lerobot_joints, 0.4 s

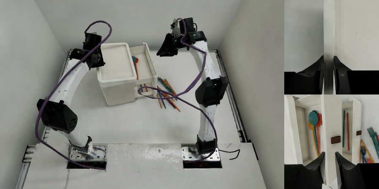R joints 13 124 134 -58 -32 25, 485 -88 265, 42 63 -65, 16 -76 -63, 17. L joints -14 94 96 -50 -20 -20, 415 254 262, 69 18 -70, 25 -97 0, 15. Camera -175 12 950, 50 0 -87, 1 -100 0
{"right_j1.pos": 13.1, "right_j2.pos": 124.5, "right_j3.pos": 133.7, "right_j4.pos": -57.8, "right_j5.pos": -31.6, "right_j6.pos": 24.9, "right_grip.pos": 19, "left_j1.pos": -13.9, "left_j2.pos": 93.7, "left_j3.pos": 96.0, "left_j4.pos": -50.3, "left_j5.pos": -20.3, "left_j6.pos": -20.0, "left_grip.pos": 17}

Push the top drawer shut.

{"right_j1.pos": 9.3, "right_j2.pos": 130.5, "right_j3.pos": 129.0, "right_j4.pos": -62.2, "right_j5.pos": -51.8, "right_j6.pos": 17.8, "right_grip.pos": 0, "left_j1.pos": -13.7, "left_j2.pos": 94.7, "left_j3.pos": 96.4, "left_j4.pos": -50.9, "left_j5.pos": -19.9, "left_j6.pos": -20.5, "left_grip.pos": 0}
